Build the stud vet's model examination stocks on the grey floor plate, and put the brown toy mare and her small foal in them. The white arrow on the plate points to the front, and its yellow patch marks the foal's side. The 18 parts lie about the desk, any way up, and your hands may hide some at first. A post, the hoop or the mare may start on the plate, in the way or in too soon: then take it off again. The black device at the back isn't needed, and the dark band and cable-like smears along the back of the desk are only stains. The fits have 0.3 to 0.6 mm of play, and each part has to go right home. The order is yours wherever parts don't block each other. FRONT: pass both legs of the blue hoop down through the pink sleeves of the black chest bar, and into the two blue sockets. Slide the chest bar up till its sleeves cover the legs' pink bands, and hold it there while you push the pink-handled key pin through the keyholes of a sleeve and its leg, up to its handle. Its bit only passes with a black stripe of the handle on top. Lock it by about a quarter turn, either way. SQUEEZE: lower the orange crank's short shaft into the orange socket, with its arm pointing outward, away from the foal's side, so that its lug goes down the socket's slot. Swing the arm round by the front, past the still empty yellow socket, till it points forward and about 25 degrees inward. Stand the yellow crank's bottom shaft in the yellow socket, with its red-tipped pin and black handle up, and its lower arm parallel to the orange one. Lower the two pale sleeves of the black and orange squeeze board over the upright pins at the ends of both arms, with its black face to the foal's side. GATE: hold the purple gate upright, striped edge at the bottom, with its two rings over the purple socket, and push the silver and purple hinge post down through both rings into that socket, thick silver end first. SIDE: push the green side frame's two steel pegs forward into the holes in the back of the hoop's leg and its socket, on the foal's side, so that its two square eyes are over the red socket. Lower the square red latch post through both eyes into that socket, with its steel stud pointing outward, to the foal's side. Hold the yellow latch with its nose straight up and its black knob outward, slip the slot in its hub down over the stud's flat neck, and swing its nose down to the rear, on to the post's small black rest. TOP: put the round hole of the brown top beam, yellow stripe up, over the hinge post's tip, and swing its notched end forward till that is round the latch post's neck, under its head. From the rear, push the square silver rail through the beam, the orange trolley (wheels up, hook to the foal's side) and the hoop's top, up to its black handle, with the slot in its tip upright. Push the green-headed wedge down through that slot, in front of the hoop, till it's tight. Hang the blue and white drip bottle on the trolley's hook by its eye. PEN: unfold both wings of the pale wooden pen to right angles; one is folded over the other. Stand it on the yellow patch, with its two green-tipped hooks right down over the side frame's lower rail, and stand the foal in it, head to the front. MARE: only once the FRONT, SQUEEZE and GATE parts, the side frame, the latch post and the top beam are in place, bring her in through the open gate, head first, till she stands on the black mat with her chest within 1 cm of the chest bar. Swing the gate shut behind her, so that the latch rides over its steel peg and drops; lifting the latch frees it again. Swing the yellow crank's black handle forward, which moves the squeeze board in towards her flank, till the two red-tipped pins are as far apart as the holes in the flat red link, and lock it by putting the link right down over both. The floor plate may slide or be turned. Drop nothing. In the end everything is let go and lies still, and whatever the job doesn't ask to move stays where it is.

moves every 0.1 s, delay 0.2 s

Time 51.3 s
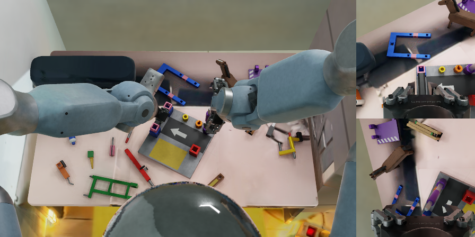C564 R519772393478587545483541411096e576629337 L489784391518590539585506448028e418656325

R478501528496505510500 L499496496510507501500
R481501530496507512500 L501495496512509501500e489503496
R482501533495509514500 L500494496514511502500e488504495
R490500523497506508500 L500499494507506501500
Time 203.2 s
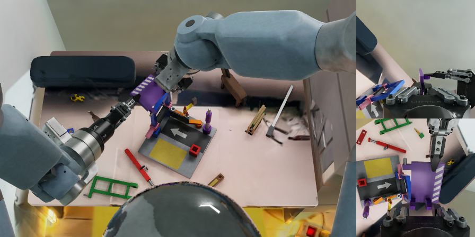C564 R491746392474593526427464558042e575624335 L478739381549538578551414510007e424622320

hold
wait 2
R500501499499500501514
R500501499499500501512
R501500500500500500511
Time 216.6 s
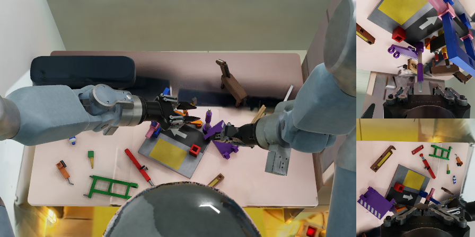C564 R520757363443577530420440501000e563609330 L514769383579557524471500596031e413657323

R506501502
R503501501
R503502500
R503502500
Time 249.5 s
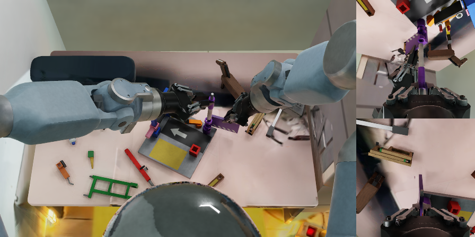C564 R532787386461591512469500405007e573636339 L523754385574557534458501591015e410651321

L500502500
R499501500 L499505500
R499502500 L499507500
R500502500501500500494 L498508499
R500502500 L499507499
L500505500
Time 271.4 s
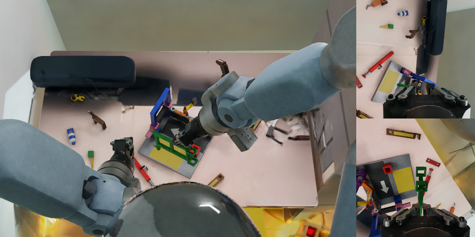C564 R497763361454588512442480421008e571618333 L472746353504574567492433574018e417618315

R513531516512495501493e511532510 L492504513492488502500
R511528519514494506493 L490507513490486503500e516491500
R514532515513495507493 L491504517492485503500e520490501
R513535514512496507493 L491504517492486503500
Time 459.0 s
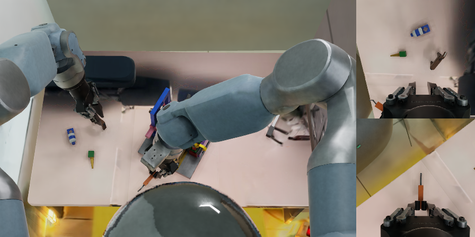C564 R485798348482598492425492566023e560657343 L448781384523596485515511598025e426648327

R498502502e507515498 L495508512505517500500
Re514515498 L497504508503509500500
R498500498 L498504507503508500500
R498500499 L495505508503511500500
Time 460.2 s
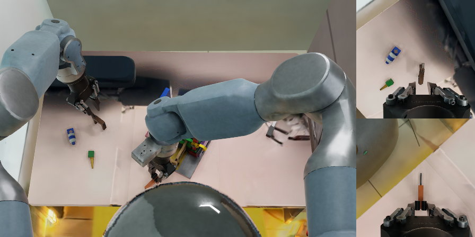C564 R485800347488598487428500569023e562667342 L442787392514598489558501582025e426658328

Re508510498 L504501502
hold
hold
hold
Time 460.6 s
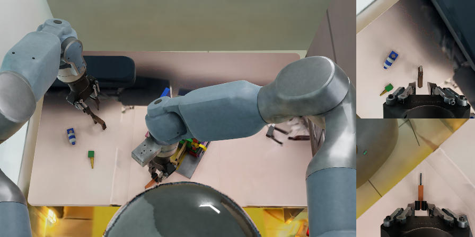C564 R485800347488598487428500569023e563669342 L443787393514599490559500581025e425660327

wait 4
R500503500
R500505500500499499490
R500506499
R499507498501499498490
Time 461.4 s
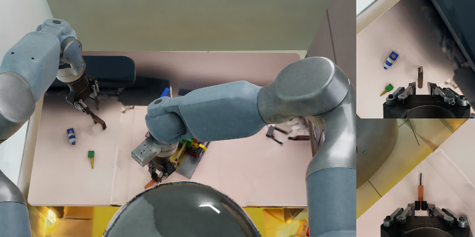C564 R486801348488599487428500569023e562669342 L442787393514599490559500581025e425660327

R501506498e501511498
R499505498e504513497
R499504498
R499503500
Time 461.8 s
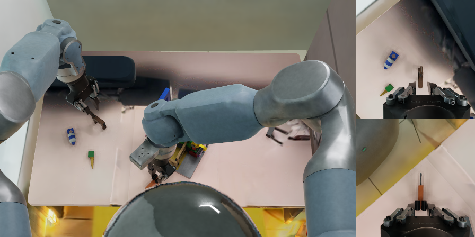C564 R486804347490599488427501568023e562672341 L442787393514599490559500581025e425660327

hold
R499500500500500500514
R499500499500500500512
R499500499500500500510
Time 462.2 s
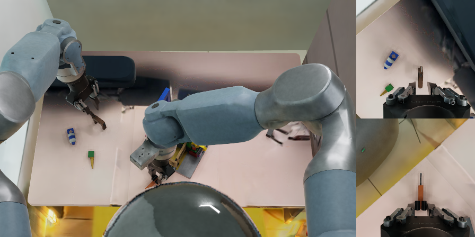C564 R486804347490599488427501569024e562673341 L442787393514599490559500581025e425660327

hold
hold
hold
hold
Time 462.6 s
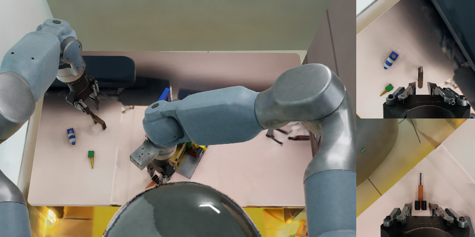C564 R485804347490599488427501569034e562673341 L442788393514599490559500581025e425662327

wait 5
L502508498
L504515496500501499500
L505516495
L503513497
L502511500e498515498
L502510499e497515497
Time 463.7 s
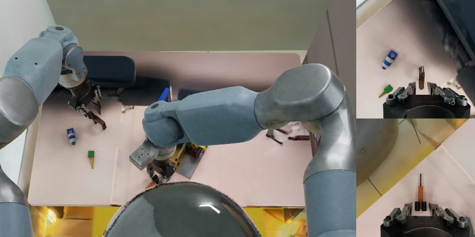C564 R485804347490599488427501569034e562673341 L443793391515598489560500580025e425665327

L504508499
L502507500
L502507500
L504506500
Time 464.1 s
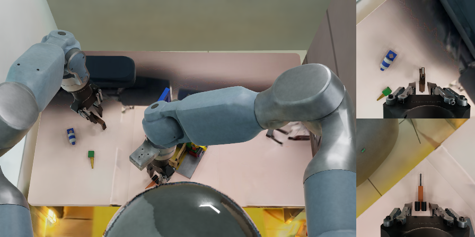C564 R485804347490599488427501569034e562673341 L443796391514598489560500580025e425668326

L503504500
L502503501
L502502501500501500474e498506498
L502501500500501500474e498505498
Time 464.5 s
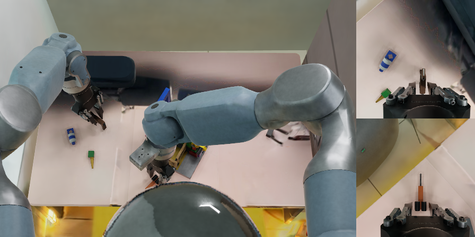C564 R485804347490599488427501569034e562673341 L444798391514598489560500580025e425670326

L503500500500499499484
L501500500500499500489
L502500500500500500489
L502500500500500500489
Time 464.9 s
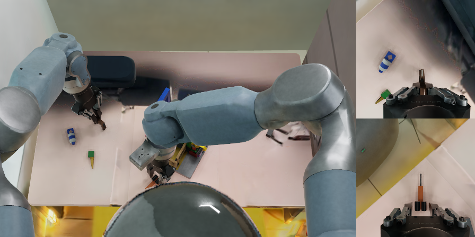C564 R485804347490599488427501569034e562673341 L444798391514598489560500580011e425671326

L502500500
L502500500
L502500500
L503500500
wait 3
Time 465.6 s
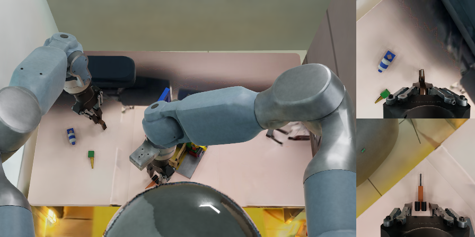C564 R485804347490599488427501569034e563673341 L444798391514598489560500580011e424670326

hold
R502489501 L501485499
R503477503 L501470499
R513472503502504499496 L505459499
R521473500503507497500 L511458496
R534473492505510495500 L519453490500499499490
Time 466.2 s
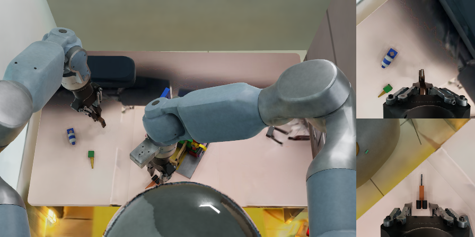C564 R488797348491599490429501571034e567669341 L444789391513599490559501581011e421662325

R542469490507513493500 L522448488
R546468487507513493500 L526447487500499499490
R545469487507512493500 L529449486
R541477490506509494500 L530466484500499500490
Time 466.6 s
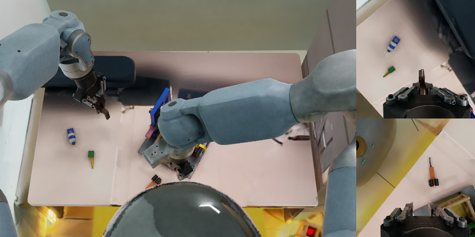C564 R504786346499600501443499582031e576656340 L453770387514598490557500582011e417647324

R544481501508504493500e484437497 L531481483500498500490
R541486499506504494500 L533490481500498500490
R524491499503502496500 L521493489
R524496502503500497500e491478497 L522496488500500499490
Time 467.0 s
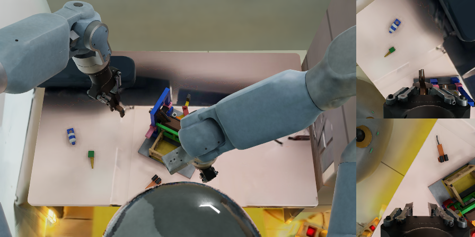C564 R520778344506599509453495588031e575637339 L465760381514599490554501584011e417637322

R531498504505498496500e491476496 L526500486500498500490
R540497505505498494500 L535500482500498500490e505501502
R525498502503499497500 L524499488e501504501
R524502506503496498500e489485498 L520509489500499499490
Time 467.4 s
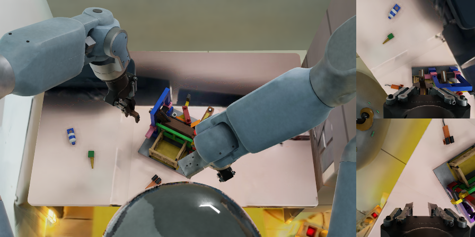C564 R532777346512598515451492587031e572627337 L477759376514599491551500586011e419636323

R530506509504493497500e482484499 L521520488
R539507511505492495500 L527525483499499499490
R525505505503495497500 L518515488
R522506507502495498500 L511518493
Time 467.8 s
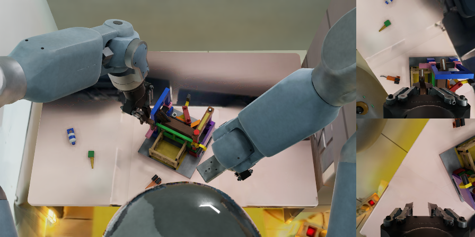C564 R542779349513597522443489582031e570624336 L485765372515598491550500587011e421639324

R526509514502491498500e490497501 L513526495500499500490e505524505
R534512516502491497500e490499502 L515534490e506531506
R523506513502494497500 L511523493
R520507515500494498500 L511522495500499500490
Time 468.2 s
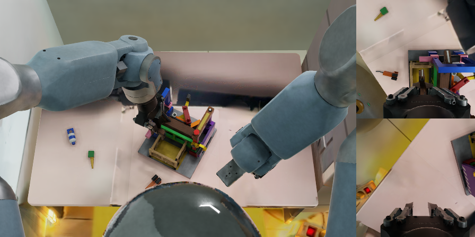C564 R552783354513596526434489574031e568624336 L490776369515598490549501587011e425647327

R520510521499491499500 L512527497501498500490
R529511527499491498500 L515533492
R520507518500494498500 L508523495e502524500
R517506522498494498500e512507500 L501510499e496515499
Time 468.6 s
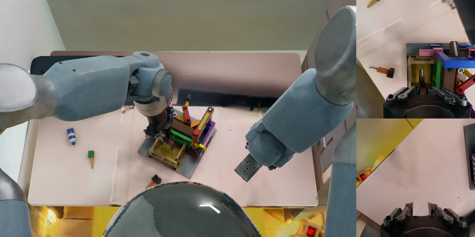C564 R559787362511596526425491566031e568625337 L496786367515598491548501588011e427655328

R514508528495491500500e514509500
R517507536496492500500 L500499502
R514505526498495499500 L499499502
R511504521498496499500 L499500502
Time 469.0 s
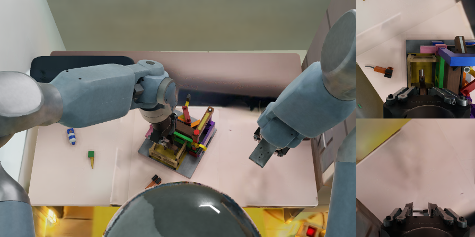C564 R563790370508597521418494557031e570628337 L496788366515598491548501588011e428659328

R507504518496495500500e509509501 L499500502e495505499
R508503520497496499500e511510500 Le495505499
R506503518498497500500
R503502514499497500500
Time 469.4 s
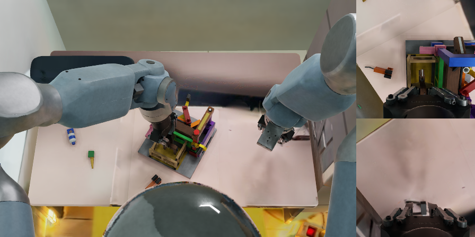C564 R566792377508598517415498552031e571631338 L496788367515598491548501588011e427660328

R505501511499498500500
R504501508
R504501508499499499500
R504501507498498499500e507506500
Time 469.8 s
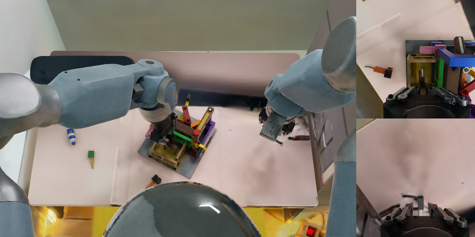C564 R567793381507599515413499549031e572634339 L496788367515598491548500588011e427660328

R503501508e508506499
R503501508499499500500
R501500505
R501499503
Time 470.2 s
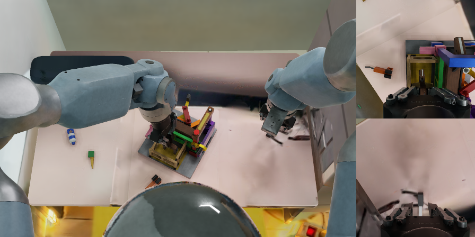C564 R568793383507599513412500547031e573635339 L496788367515598491548500588011e427660328

R500500501
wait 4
L500504499501499501490
L500508499
L501509497
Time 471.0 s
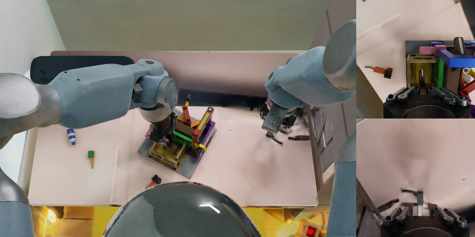C564 R568793384508599513412501547031e573636339 L495788367515599492547500589011e427661328

L500507498
L500506500500501501490
L500507499
L500508498500501501490
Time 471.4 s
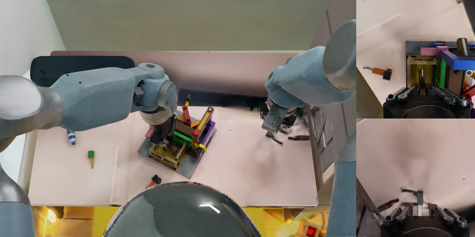C564 R568793384508599513412501547031e573636339 L496791367514599492547500588011e427662328

L499509499
L501505499
L500502499
hold
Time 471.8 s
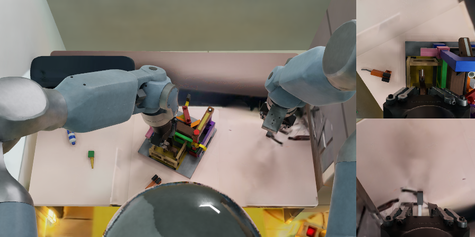C564 R568793384508599513412501547031e573636339 L496793367513599492547501588011e429664328

hold
L500504500501500501490
L500507500
L501506498
L500503499
